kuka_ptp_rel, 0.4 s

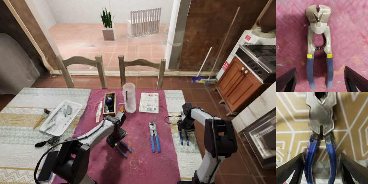R joints -4 110 70 -51 0 2, 331 -310 13, -2 0 -100, -11 -99 0, 58. L joints -26 97 64 -57 0 -71, 261 159 57, -1 0 -100, 71 -71 -1, 75. Camera -47 29 855, 68 -2 -73, -4 -100 -1

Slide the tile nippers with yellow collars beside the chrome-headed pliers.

R: PTP_REL {A1 -0.05, A2 -0.58, A3 0.02, A4 -0.24, A5 -0.22, A6 -0.05}
R: GRIP(9.0)
L: PTP_REL {A1 -0.10, A2 3.10, A3 -4.93, A4 8.14, A5 0.00, A6 -0.11}
L: GRIP(75.8)
